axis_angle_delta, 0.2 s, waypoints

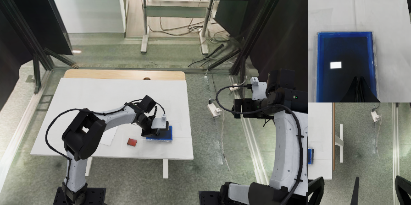R 274 -349 305, 45 1 -90, 1 -100 -1, 98. L 296 -17 37, -6 -53 -85, -100 5 5, 4. Camera -109 -2 903, 57 1 -82, 3 -100 1

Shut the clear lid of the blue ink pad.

right position: 0.0 0.0 0.0
left position: -0.1 -0.3 -0.2; rotation: -0.19 -0.96 0.20 1.8; gripper: 0.4
